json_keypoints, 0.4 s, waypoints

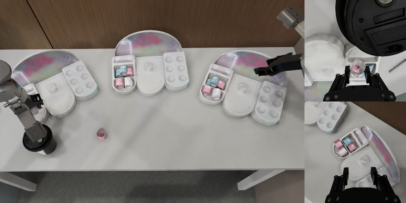R 547 -349 229, 47 33 -82, 57 -82 -1, 45. L 499 375 78, 22 13 -97, -51 86 0, 30. Camera 122 -23 833, 46 0 -89, -1 -100 -1
{"right": {"points": [490.8, -388.0, 327.7, 528.2, -321.6, 229.5, 565.4, -375.4, 229.1]}, "left": {"points": [472.4, 359.2, 193.8, 486.0, 396.5, 77.9, 511.3, 353.6, 77.7]}}

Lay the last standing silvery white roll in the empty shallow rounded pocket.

{"right": {"points": [490.6, -387.9, 327.6, 528.0, -321.4, 229.3, 565.4, -375.5, 229.0]}, "left": {"points": [473.0, 359.4, 175.1, 490.7, 390.5, 59.2, 508.7, 360.0, 59.1]}}
